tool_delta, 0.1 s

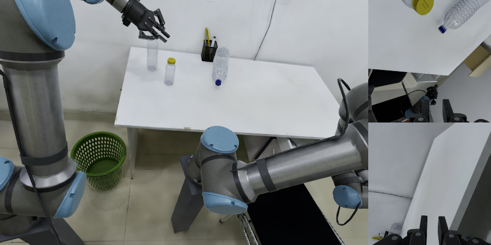R 783 692 558, -1 17 99, 31 94 -16, 16. L -7 455 819, 84 53 -12, 46 -57 68, 18. Camera 1478, 11 76 64, 99 -15 0

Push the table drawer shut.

R488523475526513523501 L500500500500500500499
